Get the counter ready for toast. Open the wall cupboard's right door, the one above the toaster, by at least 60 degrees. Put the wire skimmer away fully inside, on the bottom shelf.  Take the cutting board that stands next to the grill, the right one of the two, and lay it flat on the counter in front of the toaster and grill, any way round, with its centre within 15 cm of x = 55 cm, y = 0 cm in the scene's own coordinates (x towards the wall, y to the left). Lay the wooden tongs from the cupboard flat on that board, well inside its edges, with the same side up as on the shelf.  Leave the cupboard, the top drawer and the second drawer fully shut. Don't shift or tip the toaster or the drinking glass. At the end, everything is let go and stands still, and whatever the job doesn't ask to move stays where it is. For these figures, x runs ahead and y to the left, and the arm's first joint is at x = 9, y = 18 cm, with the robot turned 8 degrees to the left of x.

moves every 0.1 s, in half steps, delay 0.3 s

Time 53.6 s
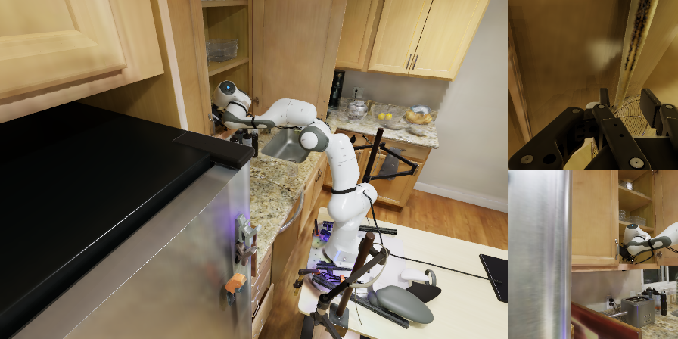C535 R435637589462563568424437516032e564622491

hold
R504492500502498501500
R507486500504496500500
R514470500513492501500
R520454498522488502500
R527444498528486501500
R535438496532484499500
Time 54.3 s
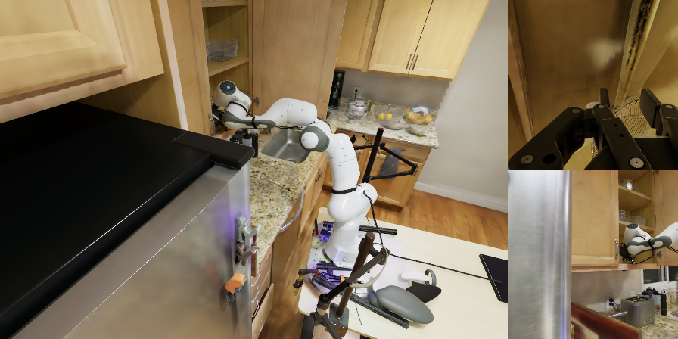C535 R436637588461562568424437515032e565621491

R543442492532484499500
R549446486533484497500
R566464473527486495500
R580478463521488492500
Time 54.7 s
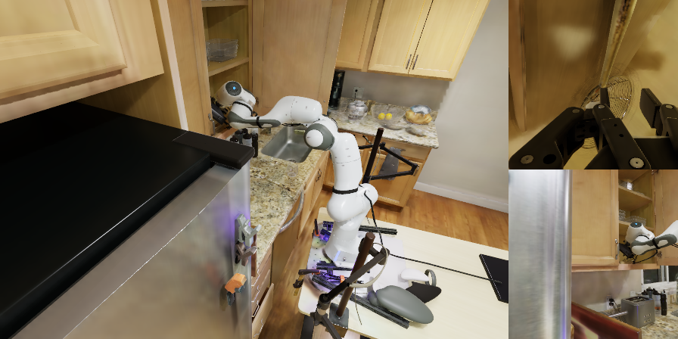C535 R439627588455551573425434501032e571616487

R596490452517492492500
R609496443515492491500
R615502438514494490500
R618504433511494490500
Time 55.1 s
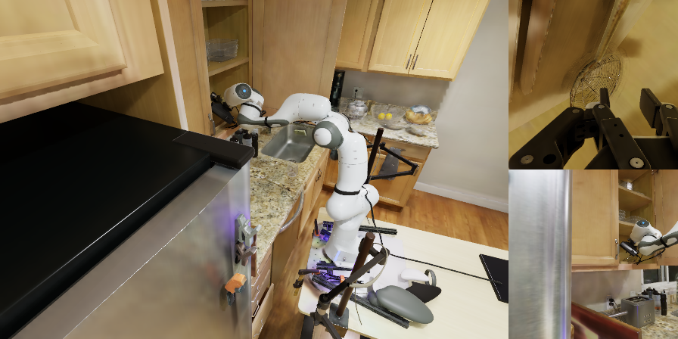C535 R447622585451544576425435489032e579609479

R612506427509492489500
R606508422510490488500
R591512416509484486500
R578516407510480485500
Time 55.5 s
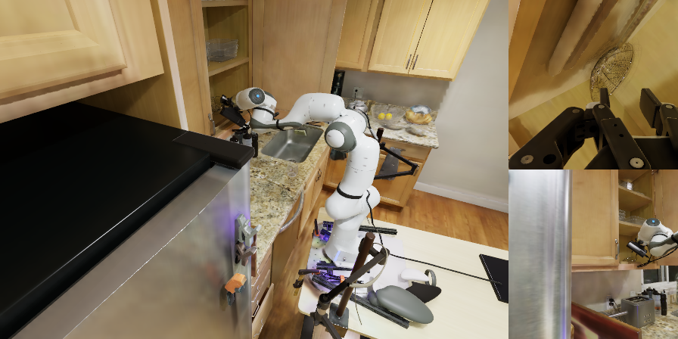C535 R460623578451542577423438484032e587604467

R558522397509476482505
R541526386507470481505
R518532374507464478510
R503536367507460478505
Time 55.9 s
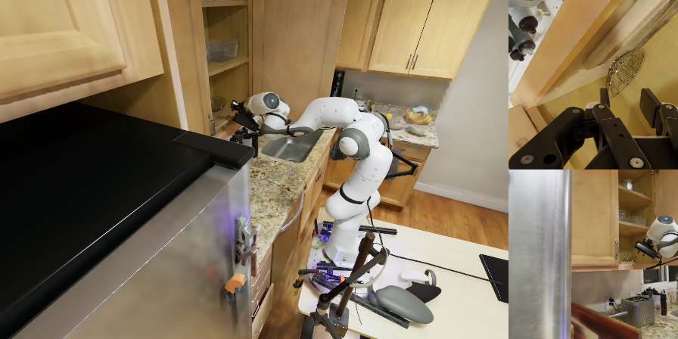C535 R475626566449543575420445477033e597601450

R489542360506456475509
R479546354505452473505
R471548351505450473511
R468550352505450470506
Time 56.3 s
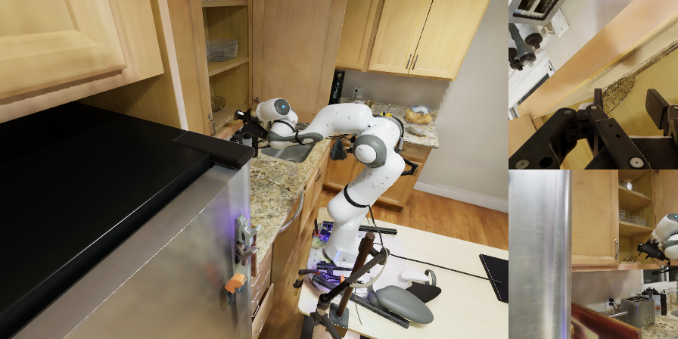C535 R478632551444547568419453466043e605601441

R468552352505450470511
R467550354505450470505
R469546358505450470509
R469544362505450470500
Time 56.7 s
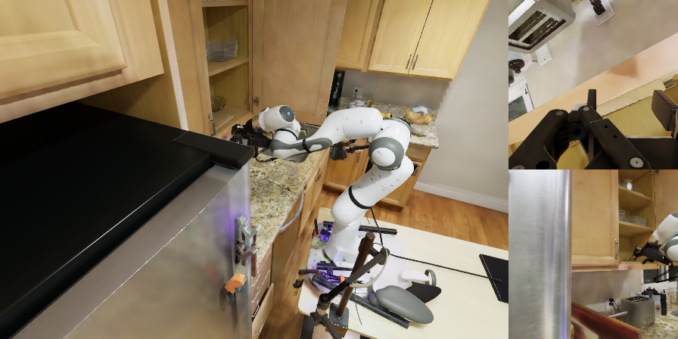C535 R475641530437554555423464448054e615602440

R473530389505458477506
R476518414505466482500
R482504451505478489500
R484494473504486493500
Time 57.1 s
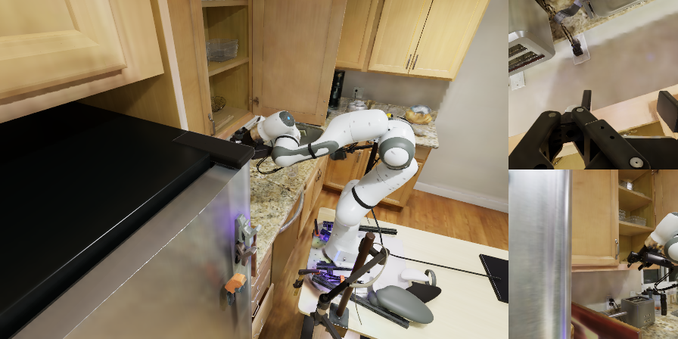C535 R472651510435563542432474432063e621603442

R485488486504490498500
R485486490504490498500
R485484490503492499500
R485482490503492499500
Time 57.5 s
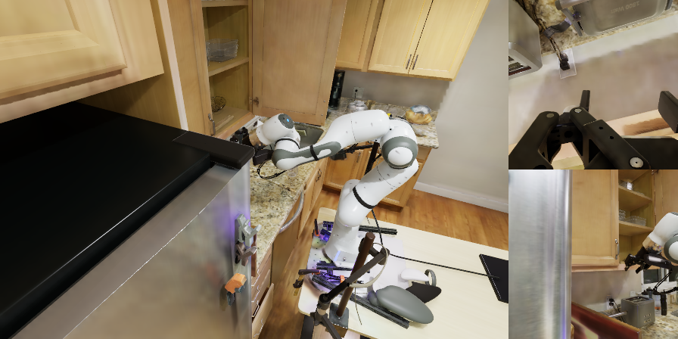C535 R471654502435566537436478426065e623603443

R485484490501492498500
R485486493
R489490498
R492496502
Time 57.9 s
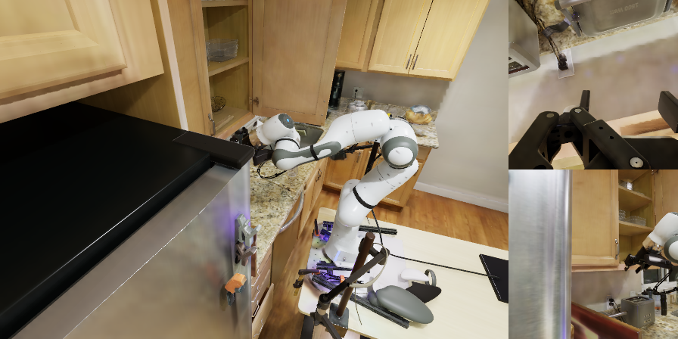C535 R471654502434566536438479425065e623603444

R493502503
R493504503
R494504501
R496502502
